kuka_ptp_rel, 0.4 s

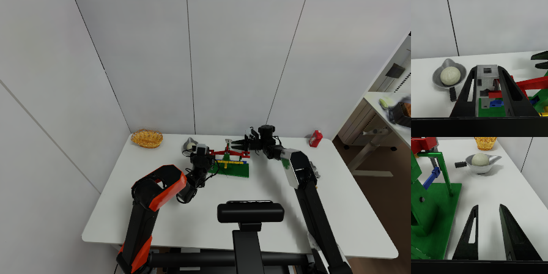R joints 16 154 -114 -16 68 -22, 518 -34 66, 8 98 -16, 100 -9 -1, 23. L joints -40 118 -42 -70 33 -4, 422 110 139, 99 -8 -8, -8 -100 -1, 26. Camera -125 74 773, 70 4 -71, 5 -100 -1

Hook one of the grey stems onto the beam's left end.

R: GRIP(24.1)
L: PTP_REL {A1 -0.41, A2 0.22, A3 -0.51, A4 0.32, A5 -0.30, A6 0.16}
L: GRIP(0.0)
